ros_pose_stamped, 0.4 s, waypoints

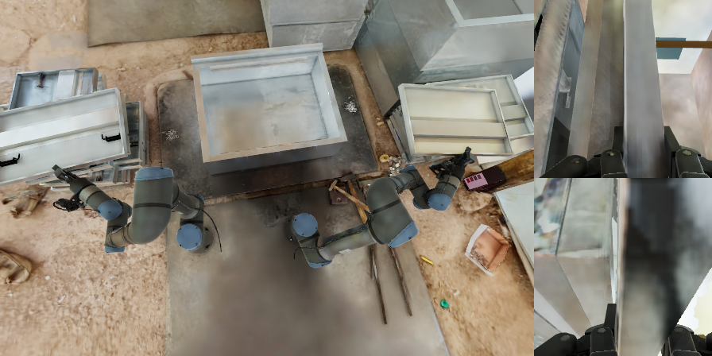R 238 -1033 425, 75 -66 4, -10 -5 99, 30. L 315 764 400, 66 75 -2, -1 3 100, 30. Camera -109 -14 1374, 30 -9 -95, -11 -99 5
right_pose: {position: {x: 0.2380, y: -1.0327, z: 0.4246}, orientation: {x: 0.646, y: 0.252, z: 0.330, w: 0.641}}
right_gripper: {position: 0.0300}
left_pose: {position: {x: 0.3150, y: 0.7644, z: 0.3995}, orientation: {x: 0.240, y: 0.672, z: 0.653, w: 0.254}}
left_gripper: {position: 0.0299}

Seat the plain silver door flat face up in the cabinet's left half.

right_pose: {position: {x: 0.2394, y: -1.0334, z: 0.4247}, orientation: {x: 0.645, y: 0.252, z: 0.330, w: 0.641}}
right_gripper: {position: 0.0000}
left_pose: {position: {x: 0.3180, y: 0.7650, z: 0.4175}, orientation: {x: 0.256, y: 0.678, z: 0.647, w: 0.238}}
left_gripper: {position: 0.0001}
